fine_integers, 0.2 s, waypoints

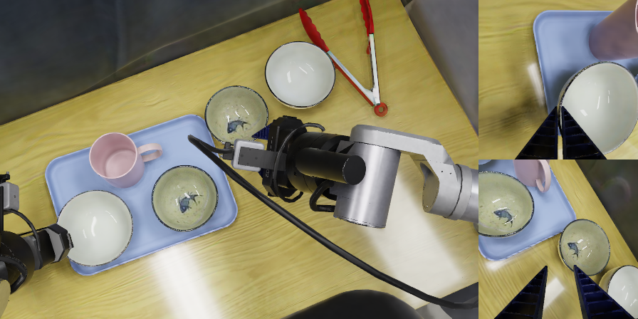R 395 -127 99, 51 38 -78, 82 -48 31, 38. L 386 226 65, 29 -30 -91, -17 -95 26, 7. Camera 167 -5 1014, 23 -10 -97, -38 -93 0
39493,-12652,9887,-24512,-15842,-10345,3847,38618,22595,6475,28115,-1829,4587,711

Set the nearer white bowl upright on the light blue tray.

39934,-12475,9356,-24533,-15851,-10365,3894,38613,22582,6470,28108,-1833,4575,2950
